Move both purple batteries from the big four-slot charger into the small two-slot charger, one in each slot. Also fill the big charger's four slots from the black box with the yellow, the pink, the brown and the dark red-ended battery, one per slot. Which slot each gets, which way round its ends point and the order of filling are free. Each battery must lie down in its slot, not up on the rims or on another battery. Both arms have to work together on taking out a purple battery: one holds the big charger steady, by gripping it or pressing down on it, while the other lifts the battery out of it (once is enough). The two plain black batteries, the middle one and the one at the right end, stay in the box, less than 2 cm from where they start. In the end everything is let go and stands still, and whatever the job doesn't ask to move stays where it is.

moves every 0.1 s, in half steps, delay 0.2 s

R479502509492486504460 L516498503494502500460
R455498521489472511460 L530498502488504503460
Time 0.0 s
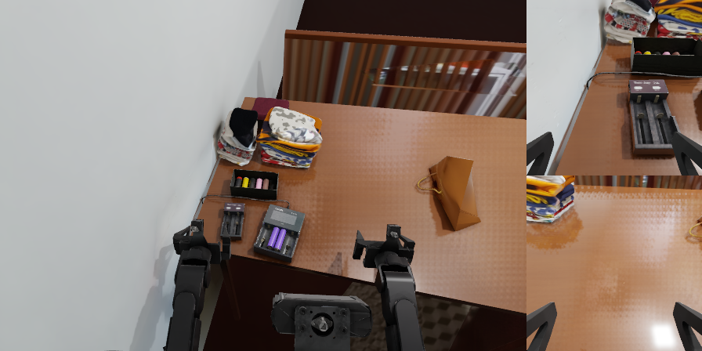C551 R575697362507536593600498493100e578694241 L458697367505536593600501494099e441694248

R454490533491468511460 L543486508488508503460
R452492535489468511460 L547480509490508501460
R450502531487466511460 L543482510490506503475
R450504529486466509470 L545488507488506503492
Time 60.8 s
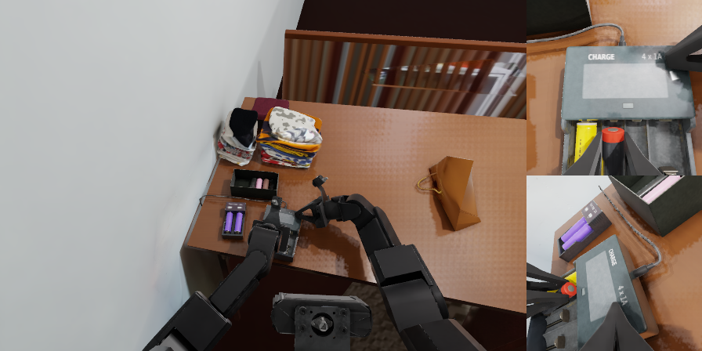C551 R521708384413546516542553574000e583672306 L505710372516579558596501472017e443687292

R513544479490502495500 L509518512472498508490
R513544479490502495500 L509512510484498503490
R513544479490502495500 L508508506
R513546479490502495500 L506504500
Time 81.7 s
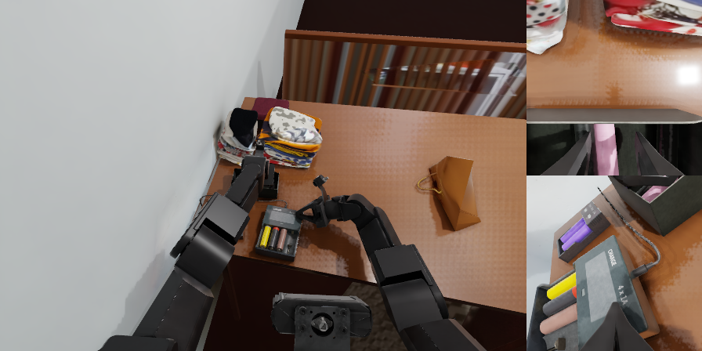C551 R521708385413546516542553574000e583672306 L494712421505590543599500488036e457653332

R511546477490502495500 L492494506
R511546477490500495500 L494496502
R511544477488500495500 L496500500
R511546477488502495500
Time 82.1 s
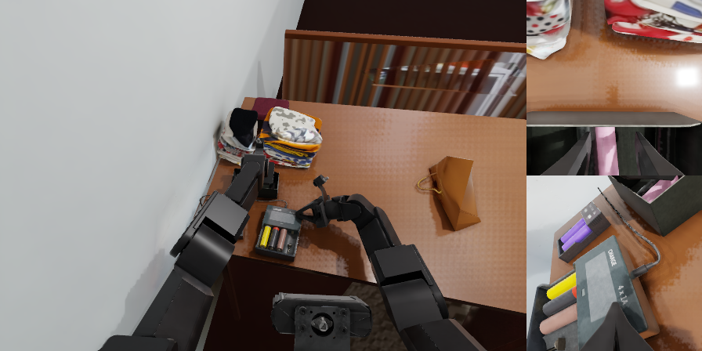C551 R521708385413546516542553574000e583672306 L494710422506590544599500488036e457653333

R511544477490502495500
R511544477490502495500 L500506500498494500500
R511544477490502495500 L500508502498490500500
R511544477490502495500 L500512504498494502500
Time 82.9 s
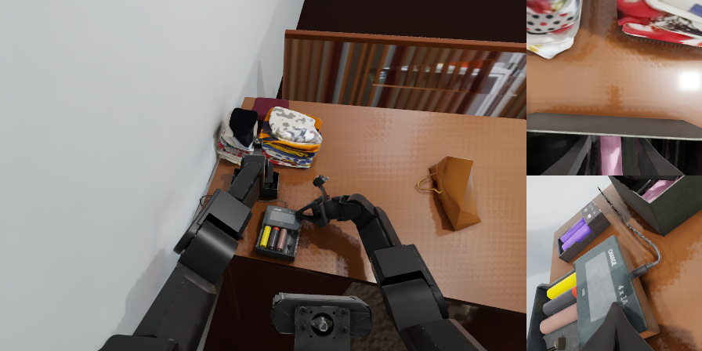C551 R521708384413546516542553574000e583672306 L493712423503590544600500493036e460651334

R511546477490502495500 L504522494
R511544477490502495500 L501522490496498500491
R511544477490500495500 L501518490496500500491
R511544477490500495500 L503518488496500500491
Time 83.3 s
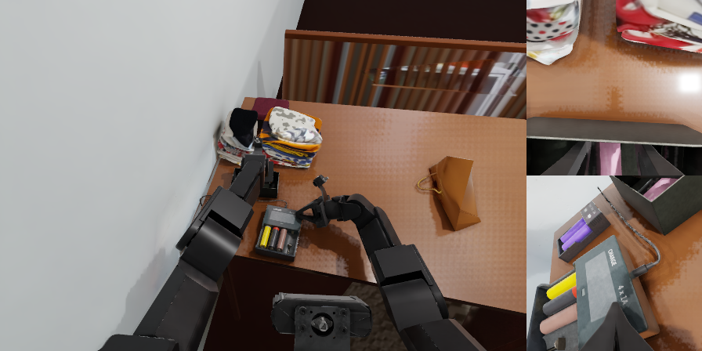C551 R521708385413546516542553574000e583672306 L493712425503589546600500493034e461649335

R511546477490502495500 L503516490
R511544477490502495500 L505516490496500500494
R511546475488500495500 L505516490
R511544477490500495500 L502510492
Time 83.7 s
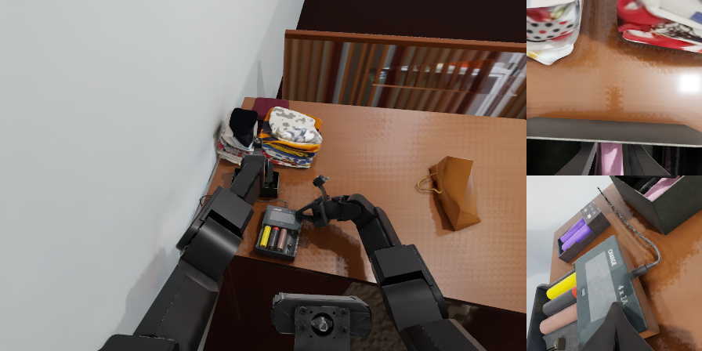C551 R521708385413546516542553574000e583672306 L493713425503589546600500493022e461649335

R511544477490502495500
R511546477490500495500
R511544475490500495500
R511546477488502495500
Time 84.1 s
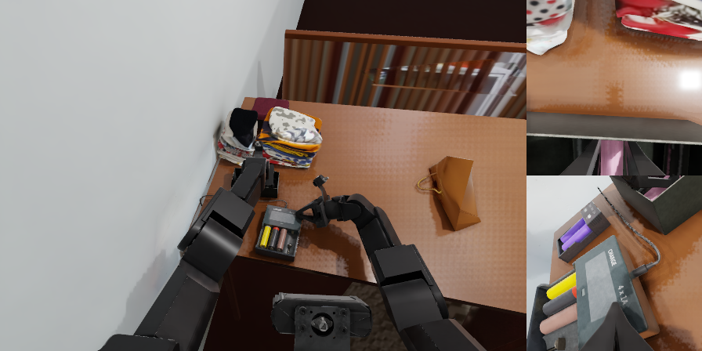C551 R521708385413546516542553574000e583672306 L493715423503590544600500493019e462650334

R511544477488502495500
R511544477490500495500
R511544477490500495500
R511546477490502495500
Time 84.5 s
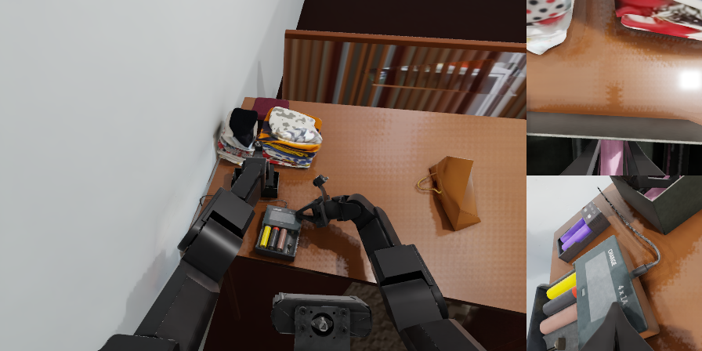C551 R521708385413546516542553574000e583672306 L493715423503590544600500493019e462650334

R511546477490502495500
R511544475490500495500
R511546475490500495500
R511544477490500495500 L500500500500500500481
R511546477490500495500 L500500500500500500481
R511544477490500495500 L500500500500500500484
R511546477488500495500 L500500500500500500484
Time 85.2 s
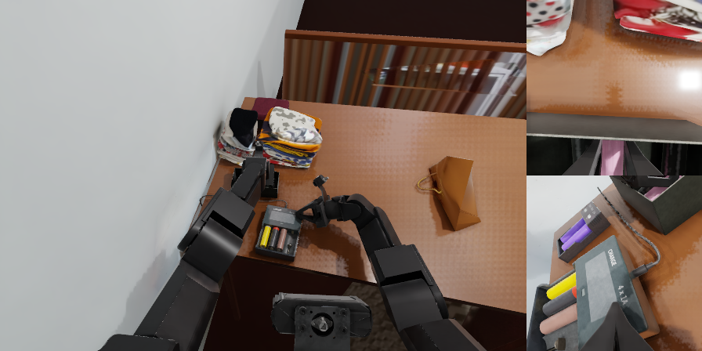C551 R521708385413546516542553574000e583672306 L494715423503590544600500493017e462650334

R511544477488500495500 L500500500500500500484
R511546477488502495500
R511544477490502495500
R511544477490502495500 L500486502506500500490
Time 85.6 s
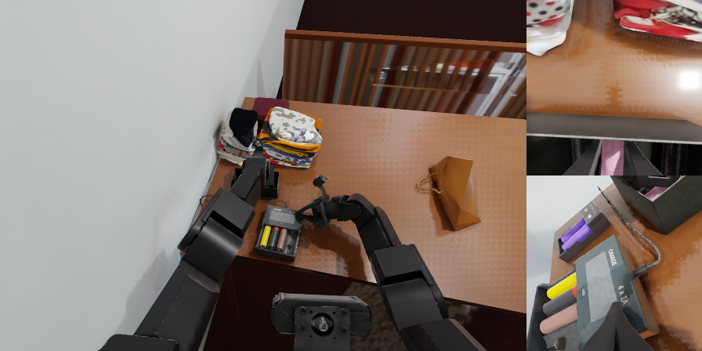C551 R521708384413546516542553574000e583672306 L494715423503590544600500493017e462650334

R511544477490502495500 L500470504510500497490
R511546477490502495500 L504442504516502497490
R511544477490502495500 L490422509520500499490
R511544475490502495500 L499408510524502497490
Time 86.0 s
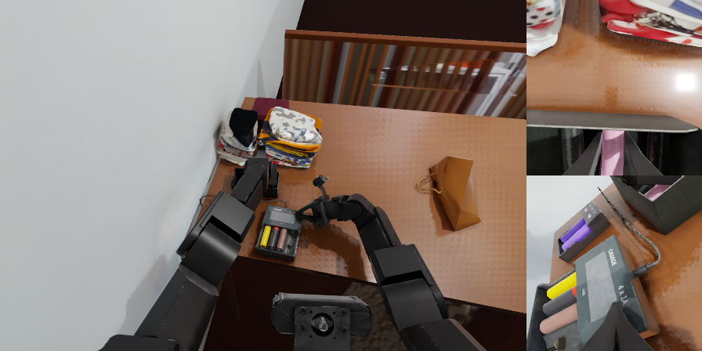C551 R521708385413546516542553574000e583672306 L496711422504589546600499493017e460653332

R511546475490500495500 L504406508524504499490
R511544477490500495500 L521436481520506499490
R511546477490500495500 L531470452514508499490
R511544477490500495500 L538496436510510499490
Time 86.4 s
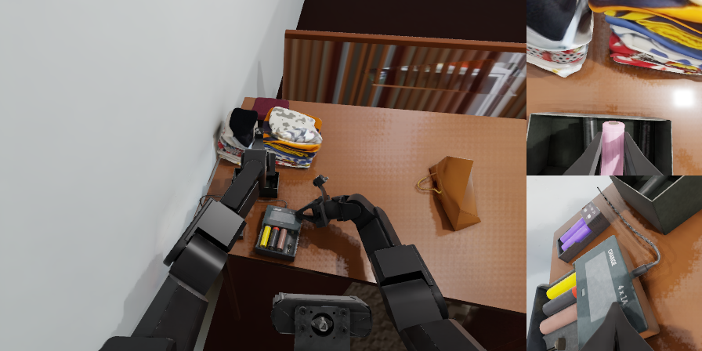C551 R521708385413546516542553574000e583672306 L495696423505581558600499493017e453658329

R511546477488500495500 L538496436510508499490
R511544477488500495500 L537486442510508497490
R511544477488502495500 L537482444510508497490
R511544477490502495500 L535492440512508499490
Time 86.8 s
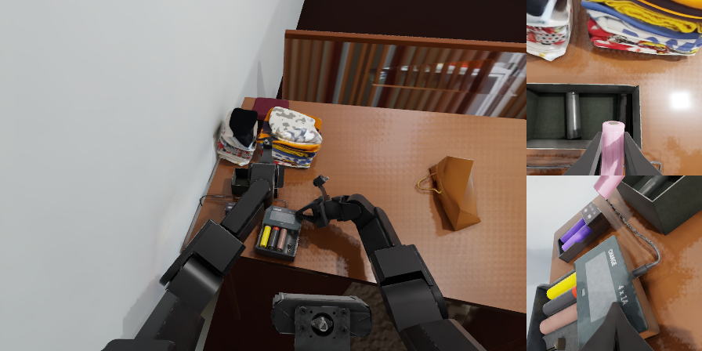C551 R521708384413546516542553574000e583672306 L502694411508578562599498489017e451667321

R511544477490502495500 L536504438512510499490
R511544477490502495500 L531508442510510499490
R511544477490502495500 L531510444510510499490
R511544477490502495500 L531508444514508499490
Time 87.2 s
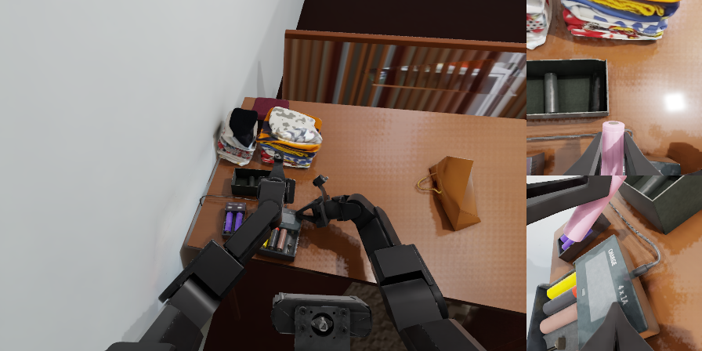C551 R521708384413546516542553574000e583672306 L509694400512574566599498484017e450673315

R511544477490502495500 L531514442510508499490
R511544477490500495500 L531520440508510500490
R511544477490500495500 L527512450510508499490
R511546477490502495500 L521512455508506498490
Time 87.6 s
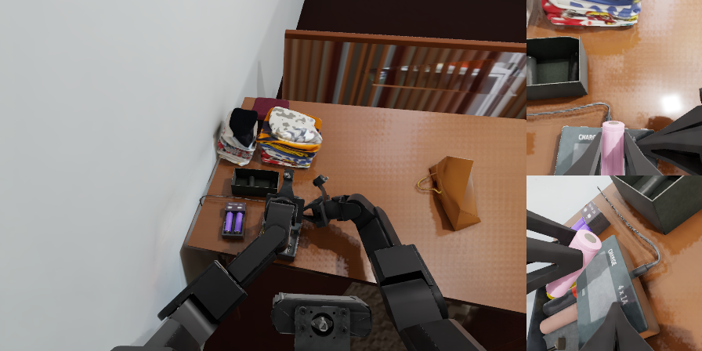C551 R521708385413546516542553574000e583672306 L516697387517568571597499478017e450679307

R511546477490502495500 L516512465508506498490e502522466
R511546475490500495500 L506514472506504500490
R511544475490500495500 L501516478
R511546477490500495500 L497510486504500500490
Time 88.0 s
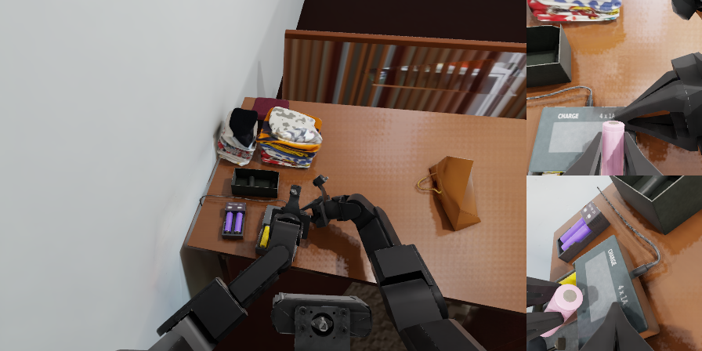C551 R521708385413546516542553574000e583672306 L519700379521564574596499473017e450684300

R511546475490500495500 L497506490
R511546477490502495500 L495510488504500500490
R511544477488502495500 L495512488
R511544475490500495500 L493514488502500502490
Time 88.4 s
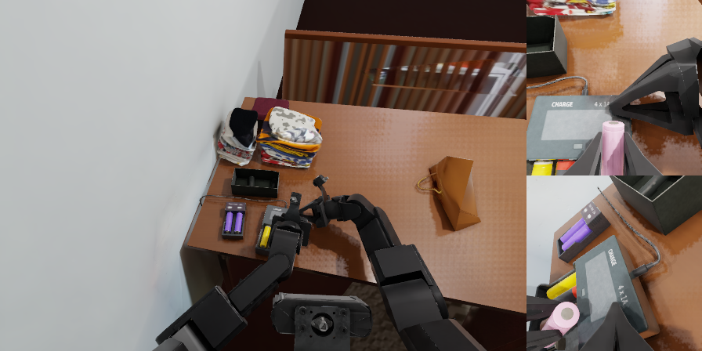C551 R521708385413546516542553574000e583672306 L520701376522562575596499473017e450686296

R511544477490500495500 L493512490
R511544477490502495500 L494508494
R511544477490502495500 L496504498
R511544475490500495500 L496500500
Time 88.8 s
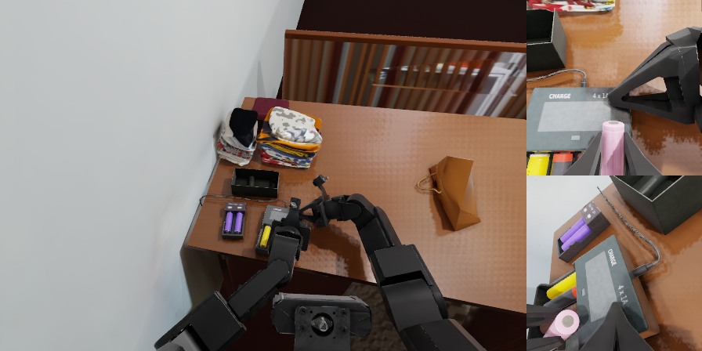C551 R521708385413546516542553574000e583672306 L519704374522561576596499473017e449687294

R511544475490500495500 L496500500
R511544477490500495500 L496500500
R511544477490500495500
R511544477490502495500
R511544477490502495500
R511544475490500495500
R511544475490500495500
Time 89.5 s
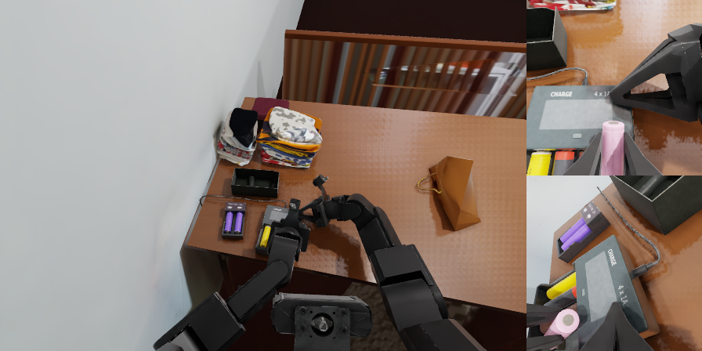C551 R521708385413546516542553574000e583672306 L519704374522561576596499473017e449687294

R511544477490500495500 L498512498502498500490
R511544477490500495500 L498522496
R511544477490502495500 L495534486492498502490
R511546477490500495500 L493536482486498505490
R511544475490500495500 L493528480484500505490
R511546477490502495500 L492528474480500507490
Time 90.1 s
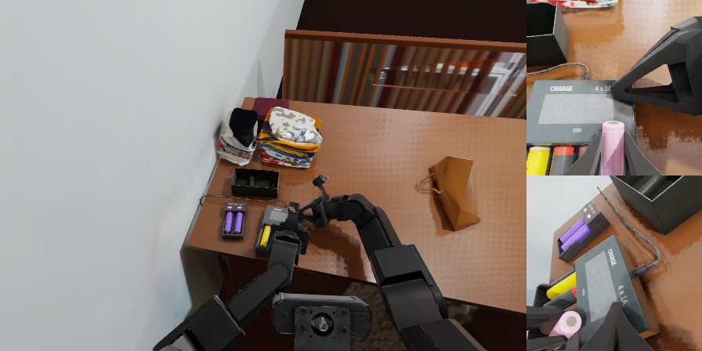C551 R521708385413546516542553574000e583672306 L518706373521561577597499474017e449688292

R511544477490502495500 L492526472478500507490
R511544477490500495500 L494524474480500505490
R511544477490500495500 L495522482486500505490
R511546477490502495500 L501520490482502505490
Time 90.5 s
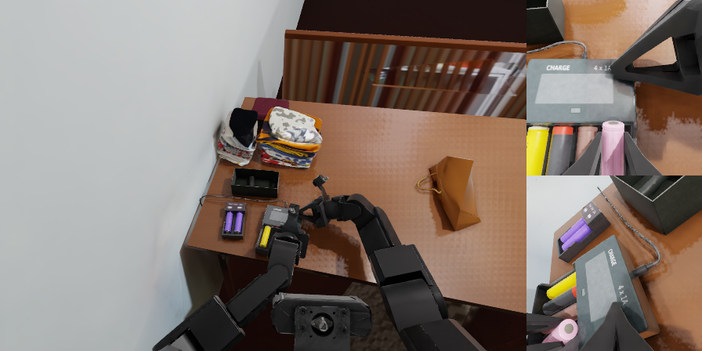C551 R521708384413546516542553574000e583672306 L517708369519570569597499475017e448687292

R511544477488502495500 L508522494474502508490
R511544477490502495500 L510520501474500508490
R511544477490502495500 L510520507472500508490
R511544477490500495500 L511518509470500506490
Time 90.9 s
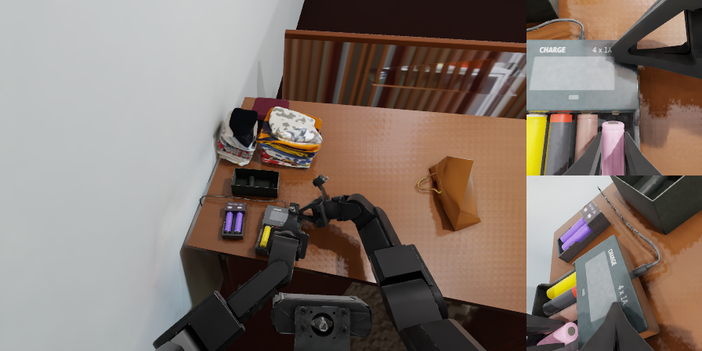C551 R521708384413546516542553574000e583672306 L516711368516579560597500475017e449686295

R511544477490500495500 L509514510476498505490
R511546477490502495500 L508508506488498503490
R511544477490502495500 L508506502
R511544477490502495500 L508504500
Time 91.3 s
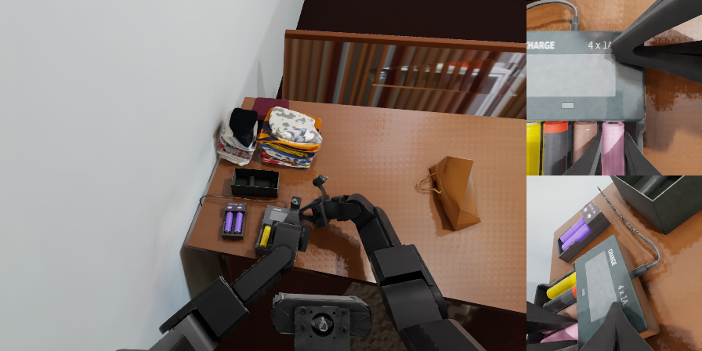C551 R521708384413546516542553574000e583672306 L517713369511587547597501475017e451683301

R511544477490500495500 L508504500
R511544477490500495500 L508504500
R511546477490502495500 L508504500
R511544477490502495500 L506504498
R511544477490500495500 L506504498
